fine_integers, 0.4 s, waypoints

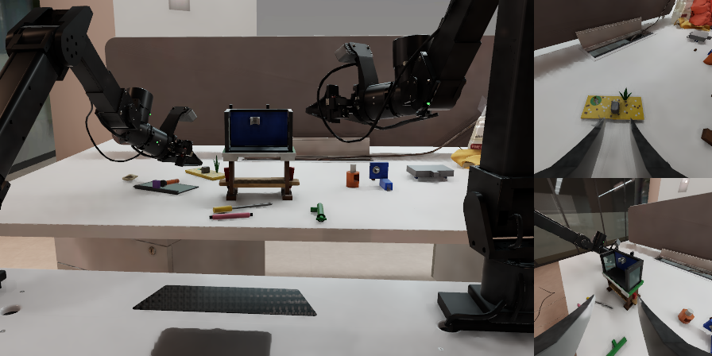R 383 -118 184, 59 79 -17, 78 -61 -12, 59. L 609 173 44, 64 -60 -48, -68 -73 1, 34. Camera -474 -85 264, 97 8 -23, 8 -100 0
38310,-11755,18442,-18458,-7904,-14666,5902,60912,17291,4408,22546,-8785,13297,3376

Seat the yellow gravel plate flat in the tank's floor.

37714,-12076,17778,-17332,-8850,-14937,6038,62363,17061,3425,22781,-8928,13043,3289
